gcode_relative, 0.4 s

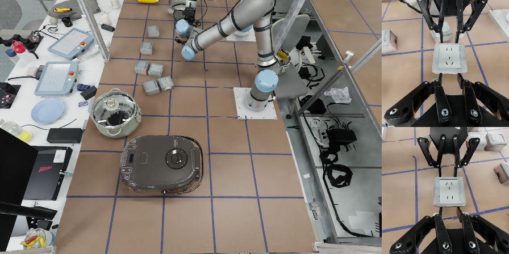R 437 -217 77, 7 41 -91, 99 -16 0, 43. L 453 -105 72, -10 -56 -82, -99 16 1, 44. Camera 469 1124 1033, -4 -48 -87, -100 0 5

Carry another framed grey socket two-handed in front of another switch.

T1 G91 G1 X11.7 Y3.6 Z7.1 A0.0 B0.0 C0.0 S43.5
T2 G91 G1 X11.2 Y4.1 Z7.7 A0.0 B0.0 C0.0 S43.5
